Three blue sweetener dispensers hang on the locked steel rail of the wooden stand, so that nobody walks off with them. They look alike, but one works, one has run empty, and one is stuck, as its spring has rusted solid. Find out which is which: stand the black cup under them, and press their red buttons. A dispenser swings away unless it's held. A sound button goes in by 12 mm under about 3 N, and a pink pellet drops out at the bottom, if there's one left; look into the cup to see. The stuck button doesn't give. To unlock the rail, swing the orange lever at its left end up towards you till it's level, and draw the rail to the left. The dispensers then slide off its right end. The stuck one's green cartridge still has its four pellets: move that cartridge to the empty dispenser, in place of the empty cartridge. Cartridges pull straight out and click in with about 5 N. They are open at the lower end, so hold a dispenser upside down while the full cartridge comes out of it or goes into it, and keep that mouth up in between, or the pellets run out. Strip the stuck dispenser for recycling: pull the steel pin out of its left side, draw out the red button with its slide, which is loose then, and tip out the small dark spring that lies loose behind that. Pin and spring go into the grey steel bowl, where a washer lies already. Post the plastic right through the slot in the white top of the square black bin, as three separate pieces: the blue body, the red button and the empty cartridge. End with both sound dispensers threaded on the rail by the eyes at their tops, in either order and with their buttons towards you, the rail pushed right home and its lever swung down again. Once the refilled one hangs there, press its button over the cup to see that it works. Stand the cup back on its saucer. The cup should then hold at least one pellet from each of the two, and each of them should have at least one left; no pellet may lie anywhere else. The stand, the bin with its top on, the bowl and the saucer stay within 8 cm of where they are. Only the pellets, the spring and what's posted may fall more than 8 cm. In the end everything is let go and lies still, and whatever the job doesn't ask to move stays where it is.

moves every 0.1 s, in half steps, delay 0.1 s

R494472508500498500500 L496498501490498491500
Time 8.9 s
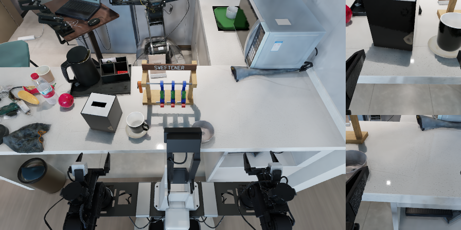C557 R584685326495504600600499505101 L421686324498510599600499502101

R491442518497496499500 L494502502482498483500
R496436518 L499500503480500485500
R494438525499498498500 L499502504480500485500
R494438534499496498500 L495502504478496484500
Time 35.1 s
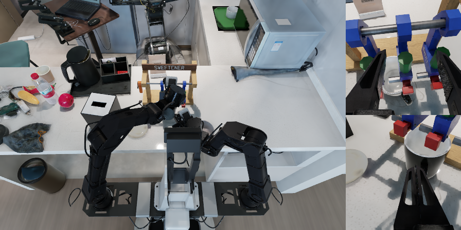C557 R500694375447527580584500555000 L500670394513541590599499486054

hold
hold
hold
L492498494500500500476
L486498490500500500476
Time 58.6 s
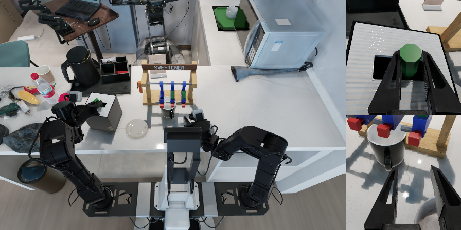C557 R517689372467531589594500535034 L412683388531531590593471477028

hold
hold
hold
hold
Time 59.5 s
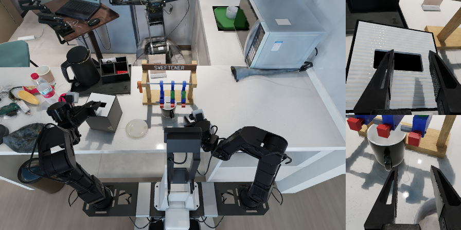C557 R517689372467531589594500535034 L412678383529531591594472480037

L580490494510496509495
L588496498510498509500
L589500500510496509500
L589502500510496509500
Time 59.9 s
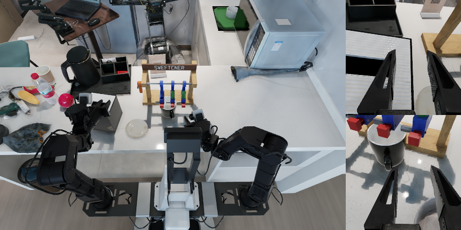C557 R517689372467531589594500535034 L425676383519526595597480486033

L591504501507498508500
L561508501
L561506501502502506500
L566502503507492508500
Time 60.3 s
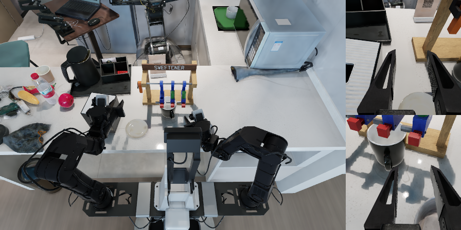C557 R517689372467531589594500535034 L438675383513522597598486490033

L590502504508496510500
L564506502504502505500
L561504507504502507500
L556502511507494508500
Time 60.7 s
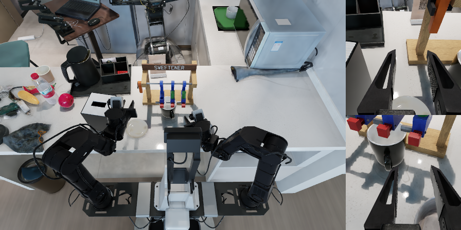C557 R517689372467531589594500535034 L449676384507519598600492494033

L566504509506498506500
L547506508502500506500
L527504518501500504500
L515502527503498503500
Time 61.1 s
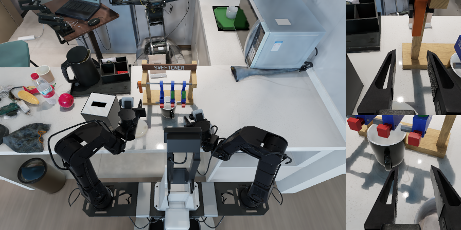C557 R517689372467531589594500535034 L458677385503516599600496497033

L511502526
L508504523501496502500
L504500520
L504502520503498501500
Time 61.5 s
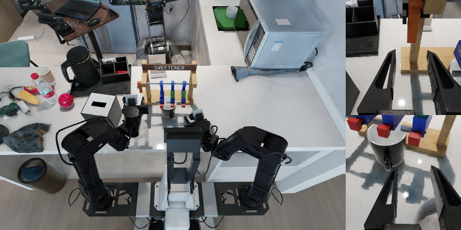C557 R517689372467531589594500535034 L460677389502515599600497499033

L504502518
L504502518501498502500
L503500516501498504500
L502498512
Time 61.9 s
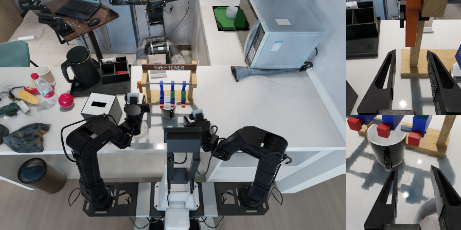C557 R517689372467531589594500535034 L461678392501514599600499500033

L500498506
L499496504
L499496503
L499496503
L499496503
hold
